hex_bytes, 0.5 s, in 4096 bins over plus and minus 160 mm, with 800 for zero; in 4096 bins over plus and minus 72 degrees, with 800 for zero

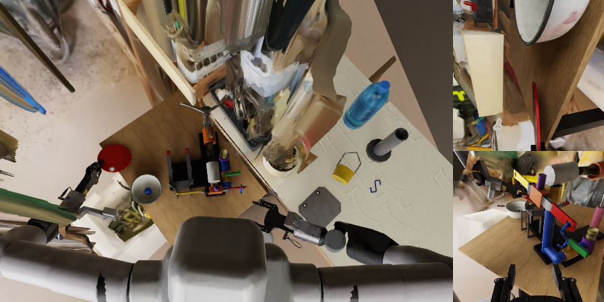R 103 1152 153, -90 26 35, 37 0 93, 52. L -425 1240 339, 36 30 88, -11 95 -28, 3. Camera 1223, 1 95 30, 100 -1 0

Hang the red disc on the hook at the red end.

8008008008008008004CA8028037FF800800800FFF
